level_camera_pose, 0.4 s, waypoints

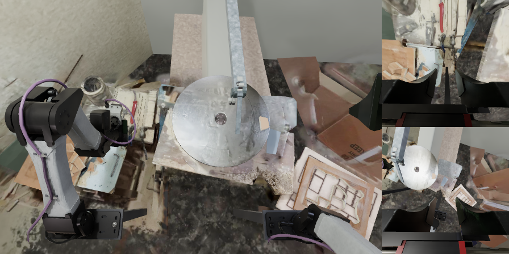R 360 415 183, -16 75 64, 97 0 25, 54. L -280 895 253, 4 85 52, 100 1 -8, 50. Camera 1135, 1 95 31, 100 -1 0
R590604296484575564597500525054 L430724313504585552600501492050

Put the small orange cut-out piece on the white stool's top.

R590604296483576563597500525054 L453691296509583554598501482051
